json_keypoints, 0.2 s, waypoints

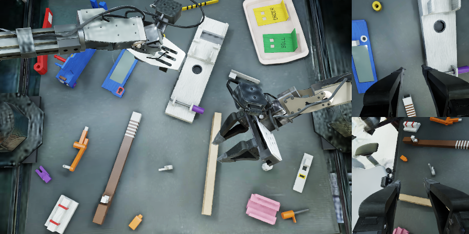R -109 -81 219, -33 81 -49, 89 10 -45, 31. L 133 38 121, 18 -18 -97, -50 -87 6, 23. Camera -199 8 874, 24 0 -97, -4 -100 -1
{"right": {"points": [-68.5, -178.2, 277.3, -131.5, -83.8, 230.6, -85.8, -78.7, 207.6]}, "left": {"points": [111.4, 59.3, 237.1, 122.8, 19.7, 122.4, 144.0, 56.7, 119.7]}}

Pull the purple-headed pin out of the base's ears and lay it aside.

{"right": {"points": [-61.5, -168.2, 254.9, -111.5, -67.8, 205.3, -65.6, -67.8, 184.6]}, "left": {"points": [131.0, 26.5, 235.2, 145.8, -13.7, 121.1, 165.2, 23.5, 118.3]}}
